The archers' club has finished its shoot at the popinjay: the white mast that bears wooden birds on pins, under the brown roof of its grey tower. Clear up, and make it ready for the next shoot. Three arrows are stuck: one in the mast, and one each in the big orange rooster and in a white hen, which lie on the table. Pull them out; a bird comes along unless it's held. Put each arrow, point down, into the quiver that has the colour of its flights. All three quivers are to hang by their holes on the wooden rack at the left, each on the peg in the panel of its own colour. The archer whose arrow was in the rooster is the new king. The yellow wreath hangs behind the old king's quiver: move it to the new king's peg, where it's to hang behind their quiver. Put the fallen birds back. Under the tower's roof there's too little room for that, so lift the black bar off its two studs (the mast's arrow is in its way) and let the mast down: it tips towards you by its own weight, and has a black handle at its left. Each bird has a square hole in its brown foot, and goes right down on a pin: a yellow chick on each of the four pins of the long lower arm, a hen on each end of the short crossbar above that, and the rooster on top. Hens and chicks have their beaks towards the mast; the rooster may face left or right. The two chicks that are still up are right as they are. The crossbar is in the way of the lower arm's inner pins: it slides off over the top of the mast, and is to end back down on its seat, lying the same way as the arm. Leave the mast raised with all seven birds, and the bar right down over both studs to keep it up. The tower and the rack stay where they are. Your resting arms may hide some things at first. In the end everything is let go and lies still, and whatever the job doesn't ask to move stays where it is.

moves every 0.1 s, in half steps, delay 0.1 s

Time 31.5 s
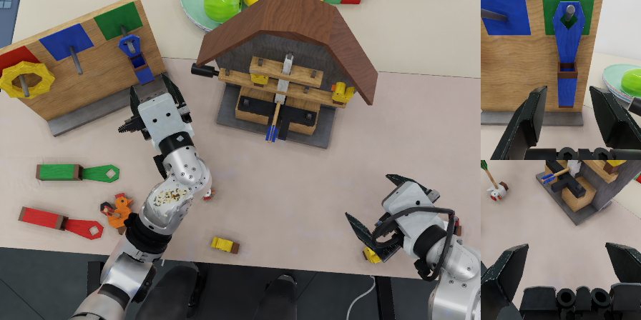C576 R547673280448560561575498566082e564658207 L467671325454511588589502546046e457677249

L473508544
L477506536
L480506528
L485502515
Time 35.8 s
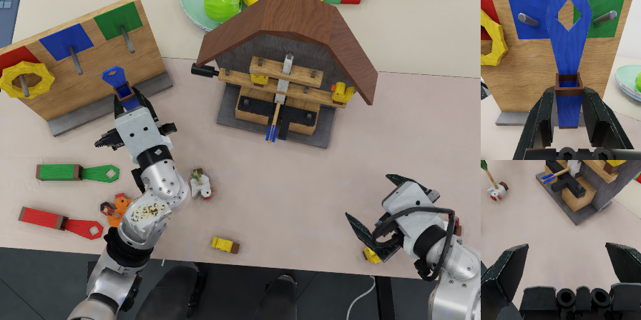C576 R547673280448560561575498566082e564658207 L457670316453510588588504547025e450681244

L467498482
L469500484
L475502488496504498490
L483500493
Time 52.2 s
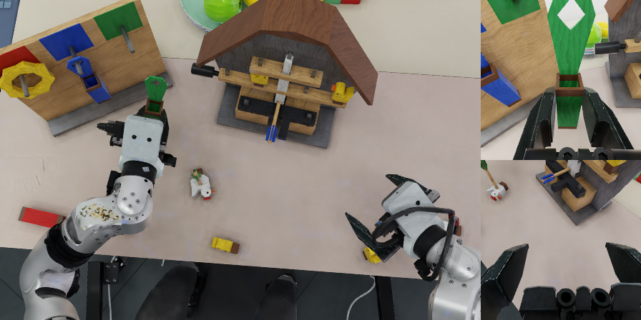C576 R547673280448560561575498566082e564658207 L471672311500529596598518495025e433672249

L533486508531466486490
L529490512525464486490
L525494514521462486490
L500502520505462490490
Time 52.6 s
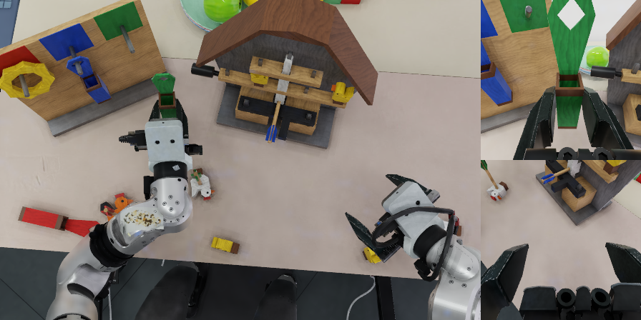C576 R547673280448560561575498566082e564658207 L476671315480516597598508519025e444676250

L478510524494462494490
L477508516492476497490
L477500512500482498490e522502498
L481490509506486500490e518504495
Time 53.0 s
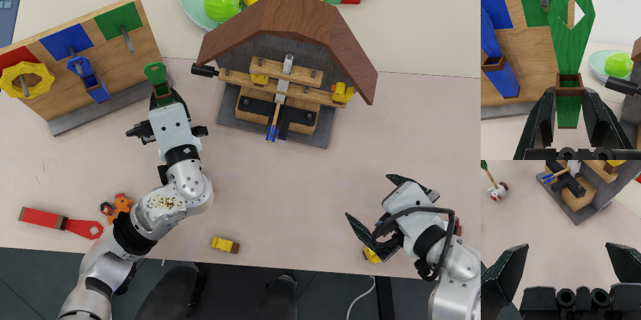C576 R547673280448560561575498566082e564658207 L472672319463519591593506537025e451675252

L479486512510486501490
L486490507506490502490
L495490508506496500490
L501492510506500500490
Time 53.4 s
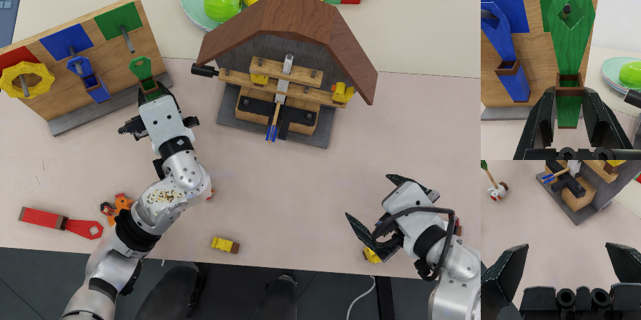C576 R547673280448560561575498566082e564658207 L468671321455517588589505545025e452675252

L501494512
L501494510506500502490
L501494510e512500499
L503492510504500500490e514500499
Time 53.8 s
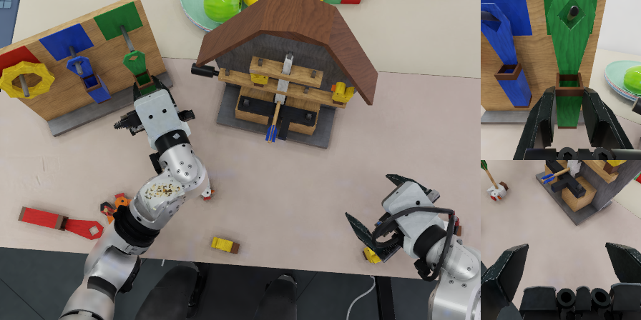C576 R547673280448560561575498566082e564658207 L465671324453515587588504547025e452675252

L506492506
L508496501
L512496499
L512496497
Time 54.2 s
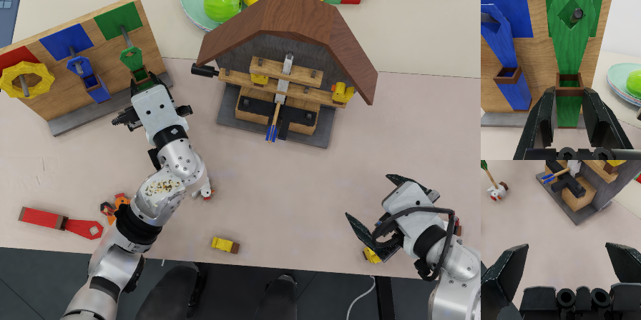C576 R547673280448560561575498566082e564658207 L465670325453515587588504547025e454675252

L514494497
L514496497
L512496497
L510494497
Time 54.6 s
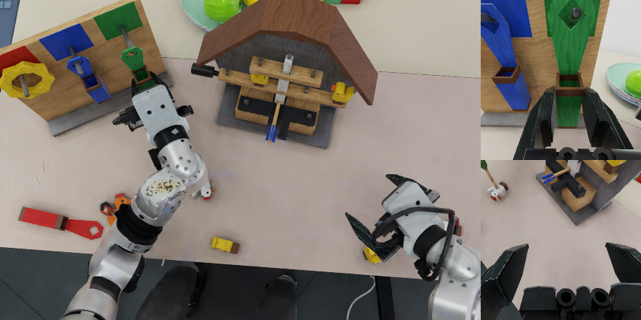C576 R547673280448560561575498566082e564658207 L466670325453515587588504547025e454675252

L506496498
hold
hold
hold
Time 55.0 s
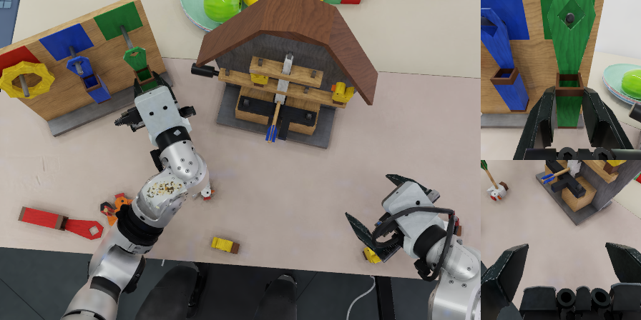C576 R547673280448560561575498566082e564658207 L467670324454514588589503546025e454675252

hold
L498502502
L498504504
L496504506
L495504508
L495502508
L493500511
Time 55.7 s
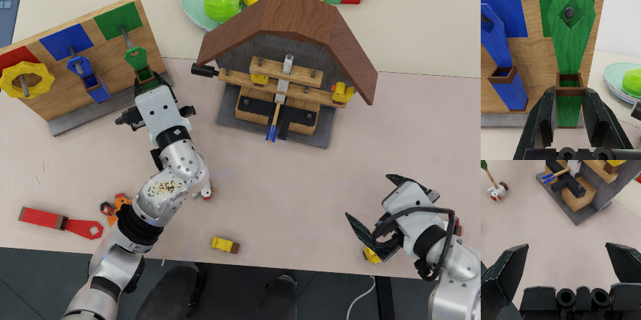C576 R547673280448560561575498566082e564658207 L466671325454515588589504546025e454675252

L491498513
L489498513
L489500515
L487500517504498500490
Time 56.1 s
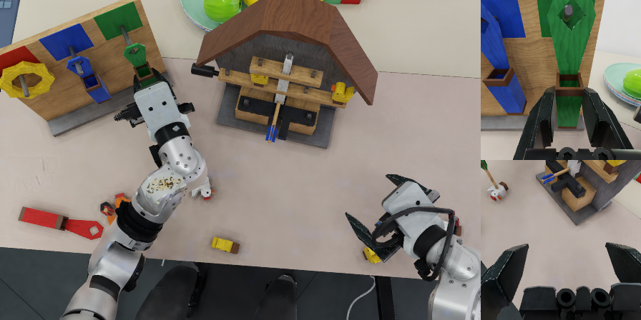C576 R547673280448560561575498566082e564658207 L466671327455515588589504545025e454674253

L487500517
L487502517
L489502517
L489504515
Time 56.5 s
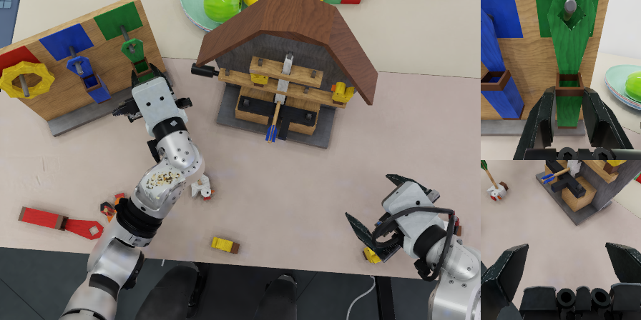C576 R547673280448560561575498566082e564658207 L464672329454513588589503546025e454673254

L491502511
L492502507
L496500504
L496500502
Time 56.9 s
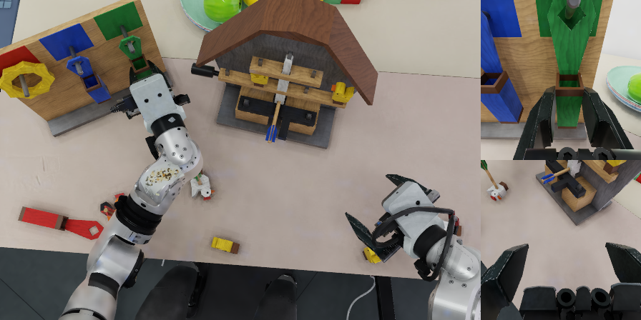C576 R547673280448560561575498566082e564658207 L464672331454513588589503546025e453673254

hold
hold
hold
hold
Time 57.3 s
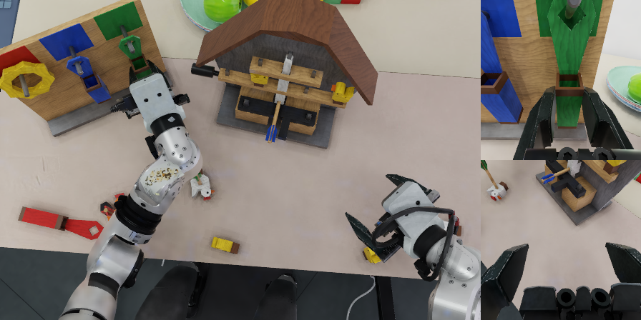C576 R547673280448560561575498566082e564658207 L464672331454513588589503546025e453673254

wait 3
L500498500500500500518
L500500500500500500518
L500500500500500498516
hold
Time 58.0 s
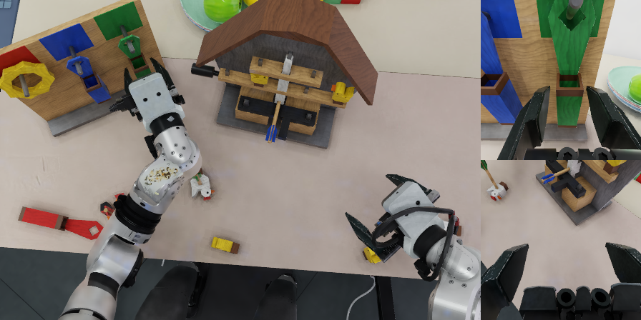C576 R547673280448560561575498566082e564658207 L463672331454513588589503546041e453673254

hold
hold
hold
L512496477
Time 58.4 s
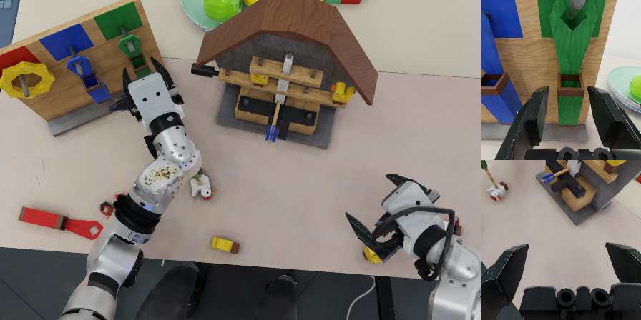C576 R547673280448560561575498566082e564658207 L463672331454513588588503547042e453673253

L523494454
L514500443494512502500
L502506446488522505500
L481510455483532507500
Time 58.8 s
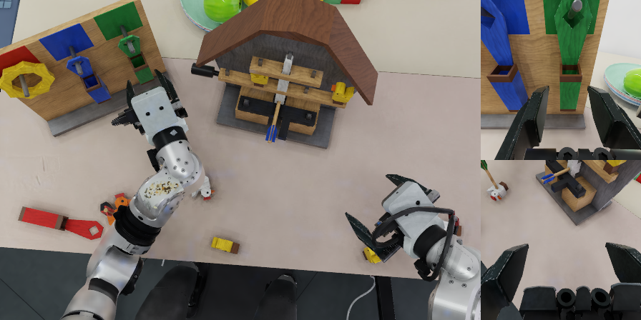C576 R547673280448560561575498566082e564658207 L464672323458515589591504542042e450676250

L475514464481538507500
L466516469479542508500
L467518466478544506500
L465518467478542504500
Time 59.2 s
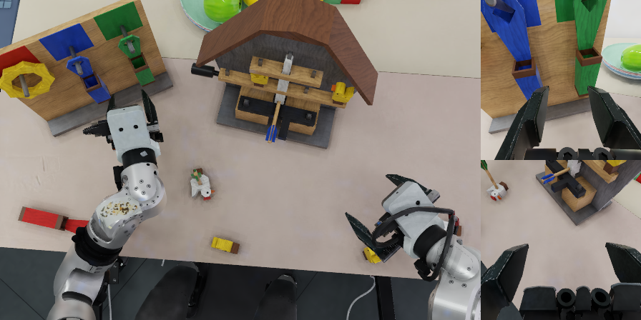C576 R547673280448560561575498566082e564658207 L457674316477524594597514520042e436677244

L463520467478542504500
L463518467478540504500
L461518465478540506500
L463516465478540506500
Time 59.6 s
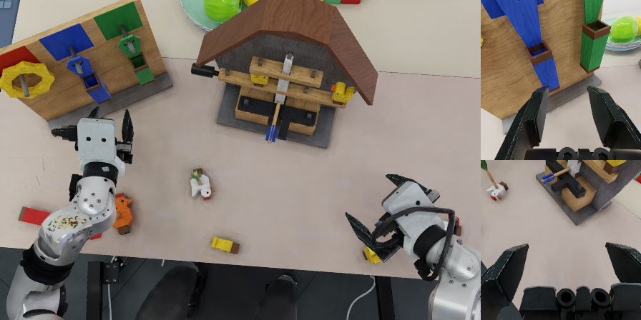C576 R547673280448560561575498566082e564658207 L451678309500536593598519493042e422671237

L463514463478538506500
L467510460481538507500
L467508458481536507500
L469504456481534511500
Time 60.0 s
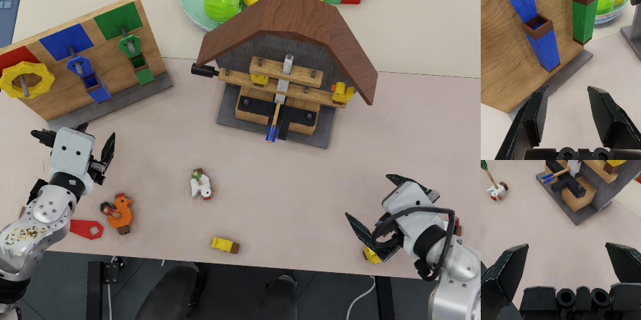C576 R547673280448560561575498566082e564658207 L445681301521549584591521465042e412662229

L467500456483532513500
L469498458483532517500
L469498460483532517500
L469494464481530519500
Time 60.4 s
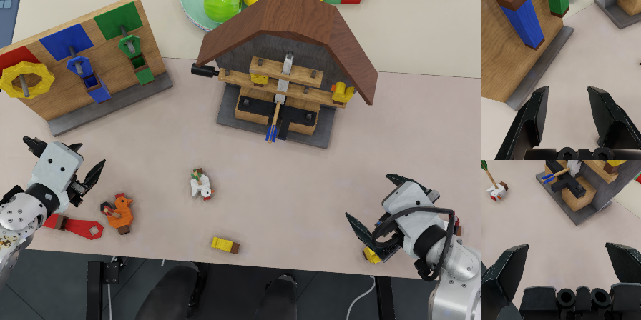C576 R547673280448560561575498566082e564658207 L441682291534562571579522443042e408652224

L467494466480526522500
L468492470478524524500
L468494472476522524500
L466496474476522526500
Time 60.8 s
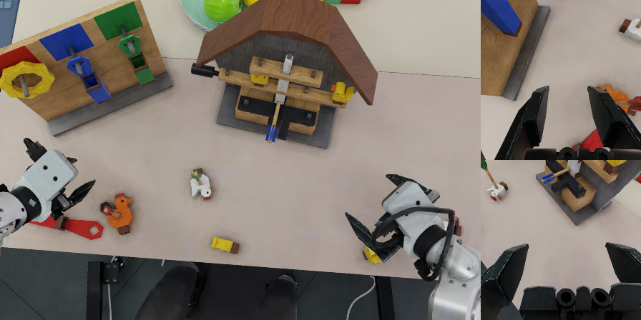C576 R547673280448560561575498566082e564658207 L437682284537576554563522426042e406643223

L466500474476520526500
L464504477478522530500
L464508477480522532500
L462514477484524533500
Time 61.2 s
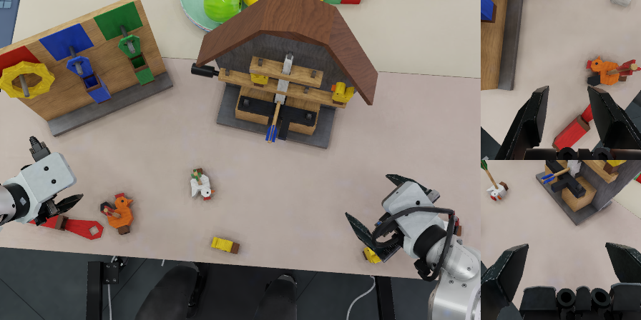C576 R547673280448560561575498566082e564658207 L432681279531588537547520414042e407636225

L462518477488524533500
L460522481495526535500
L461522483499528536500
L461520485503530536500
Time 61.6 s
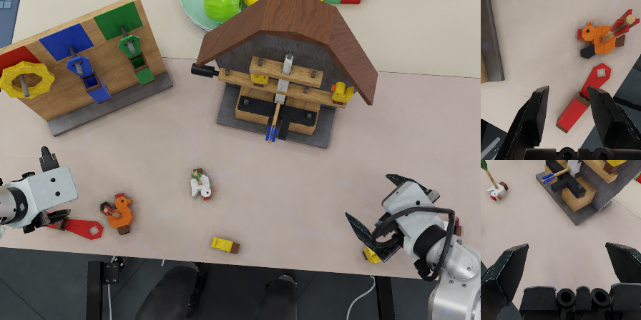C576 R547673280448560561575498566082e564658207 L426685274519594527528521406042e407634225

L461520485503530536500
L461520487503530538500
L461520487503530538500
L463520487503528534500
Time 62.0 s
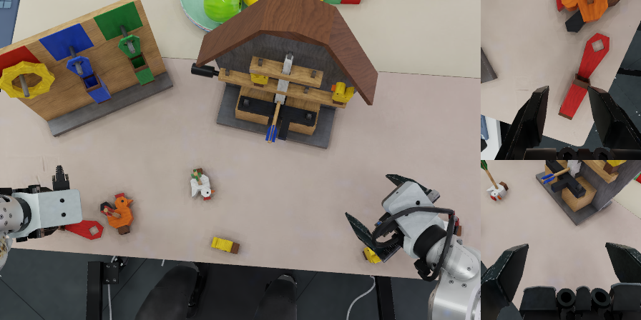C576 R547673280448560561575498566082e564658207 L421689271505597524505523403042e407636223

L465516489504524530500
L469510494504520526500
L478504500503512518500
L480502500503508514500
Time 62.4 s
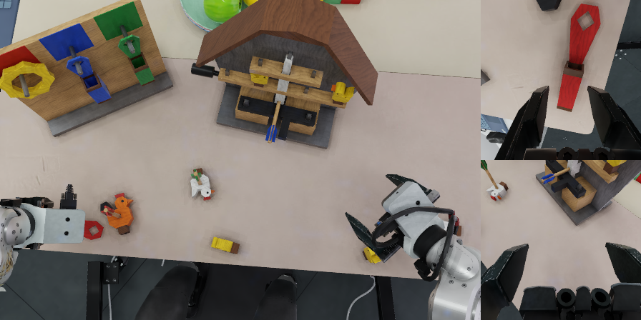C576 R547673280448560561575498566082e564658207 L417692269496597524488524404042e406638221

L480506496501508514500
L477508494501510516500
L478508496501510516500
L478508496501510516500
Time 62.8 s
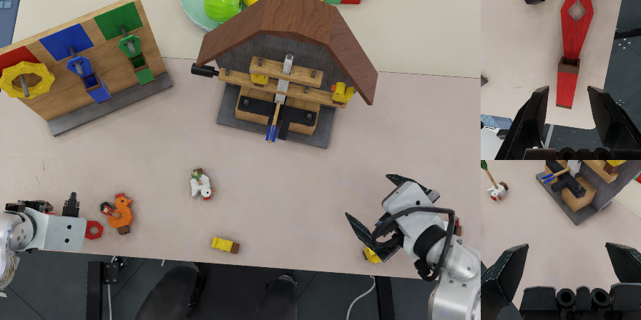C576 R547673280448560561575498566082e564658207 L415693268491597525480522405042e406638220

L480504500503506512500
L484502501503502508500
L488498503
L488498503
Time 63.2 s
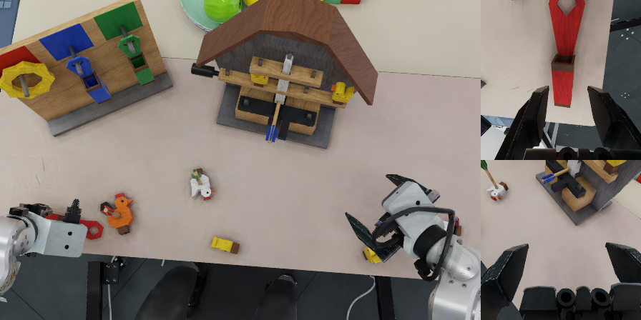C576 R547673280448560561575498566082e564658207 L414694267489596526475522406042e406638219

L488498503
L488498503
L490498503
L492498503
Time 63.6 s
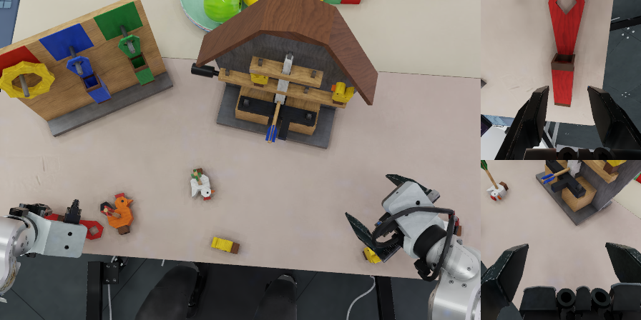C576 R547673280448560561575498566082e564658207 L414694267488596526475522406042e406638219

L496498502
L498500500
hold
hold
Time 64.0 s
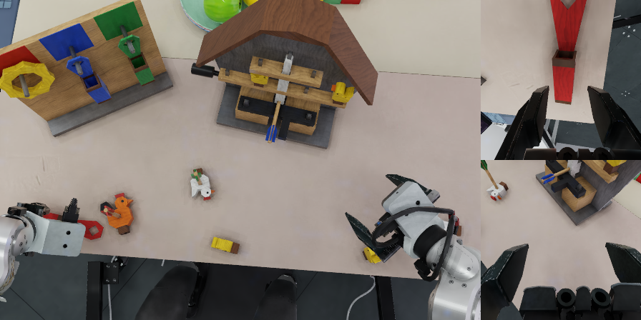C576 R547673280448560561575498566082e564658207 L413693267487596526475522406042e406637220

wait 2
L496514506
L491526513502500500500
L491538511
L494544502
L496538496496496496500
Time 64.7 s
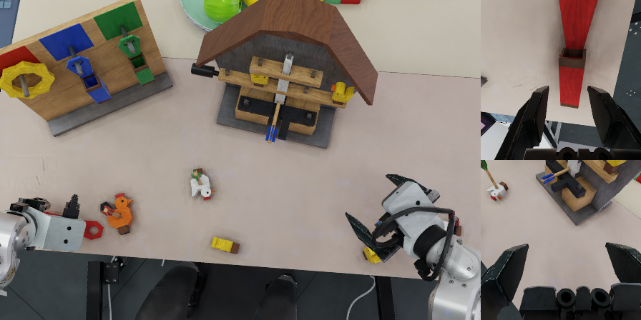C576 R547673280448560561575498566082e564658207 L412697272486594530473526407042e407635223

L493534488494494496500
L495526486494494496500e489534489
L498512494e487540485
L498510496496498500460
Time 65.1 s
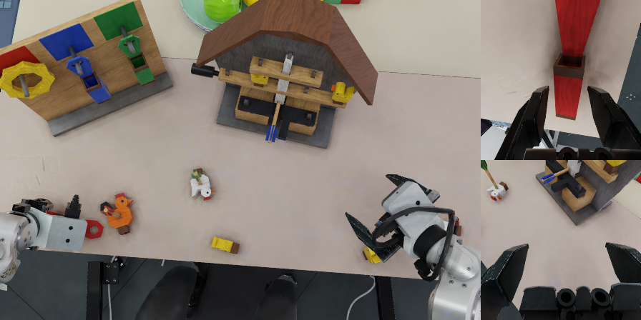C576 R547673280448560561575498566082e564658207 L413701273491594532477529407042e408633226

L487508481491500509460
L495504490496500502471
L495504492496500502474
L497504492496498500474
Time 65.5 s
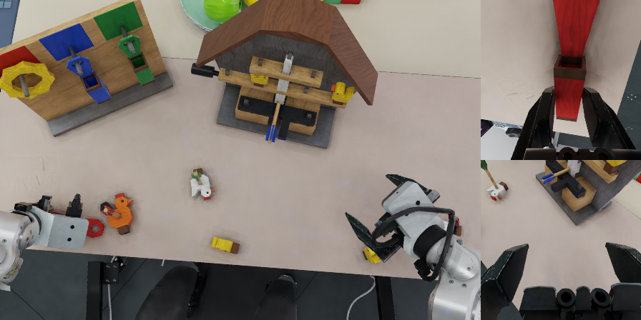C576 R547673280448560561575498566082e564658207 L412701271488595529474526407026e407635225

L500504494496498500474
L500504494
L500504494
L500504494
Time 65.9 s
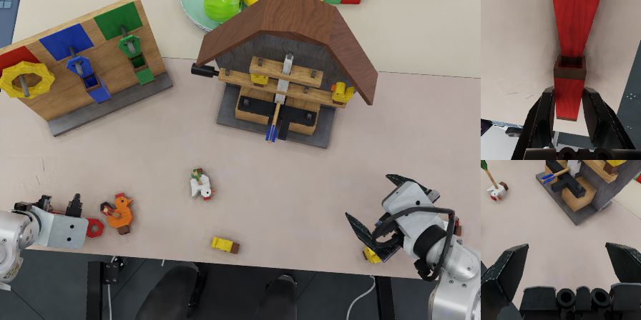C576 R547673280448560561575498566082e564658207 L412701271487595529475525407026e407635225

L500504494
L500490496
L496474496
L504476502
L514452523510502493490
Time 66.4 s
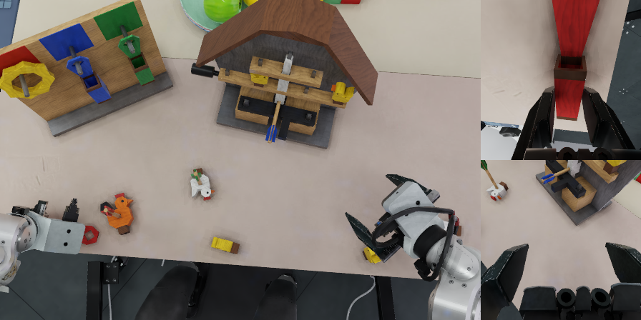C576 R547673280448560561575498566082e564658207 L410701267486596523478520404026e407634224

L510436523508506499490
L508446523512504499490
L506462524512506501490
L505480520510504501490
